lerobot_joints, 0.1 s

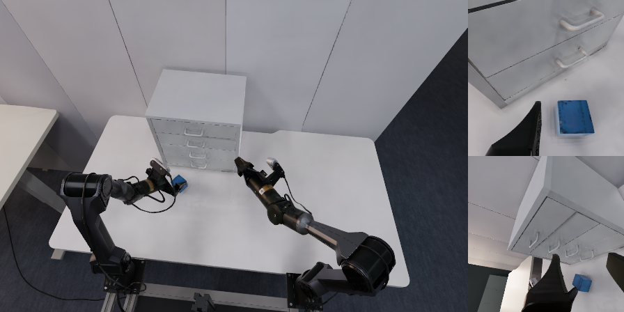R joints 42 78 -35 26 -27 40, 328 -68 292, 82 53 -24, 6 -49 -87, 59. L joints 2 107 -30 49 -43 -15, 364 209 103, 66 -48 -58, -58 -81 0, 98. Camera -133 -50 1034, 56 2 -83, 7 -100 2
{"right_j1.pos": 42.3, "right_j2.pos": 78.0, "right_j3.pos": -35.2, "right_j4.pos": 25.8, "right_j5.pos": -26.9, "right_j6.pos": 39.8, "right_grip.pos": 59, "left_j1.pos": 2.0, "left_j2.pos": 107.1, "left_j3.pos": -29.9, "left_j4.pos": 48.7, "left_j5.pos": -43.0, "left_j6.pos": -15.4, "left_grip.pos": 99}

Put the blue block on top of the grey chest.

{"right_j1.pos": 42.3, "right_j2.pos": 78.0, "right_j3.pos": -35.2, "right_j4.pos": 25.8, "right_j5.pos": -26.9, "right_j6.pos": 39.8, "right_grip.pos": 59, "left_j1.pos": 1.6, "left_j2.pos": 114.3, "left_j3.pos": -30.8, "left_j4.pos": 44.8, "left_j5.pos": -46.9, "left_j6.pos": -9.7, "left_grip.pos": 100}
